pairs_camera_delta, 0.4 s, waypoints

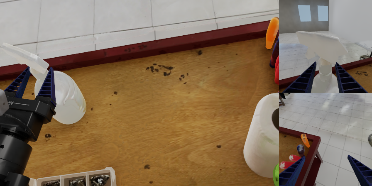R 409 -143 734, -21 -34 92, 91 -42 5, 103. L -204 -46 753, 22 -88 41, 96 12 -26, 46. Camera 796, -17 -44 -88

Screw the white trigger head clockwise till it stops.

L: position x=-15 y=+49 z=-33 rotation rx=-13.1 ry=+7.1 rz=-1.5
